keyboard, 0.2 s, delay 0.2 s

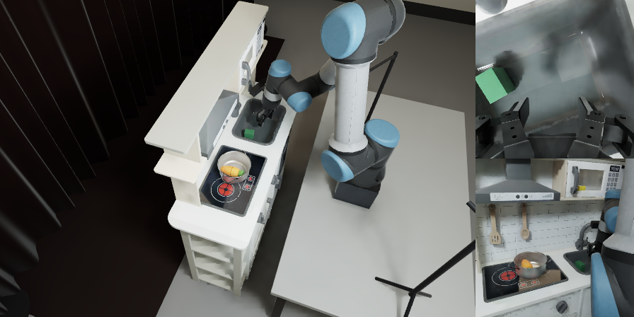R 126 1075 1042, -11 99 9, 64 0 77, 56. Camera 1077, 1 79 61, 100 -1 0

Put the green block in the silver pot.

> a11 f1 s10 q5
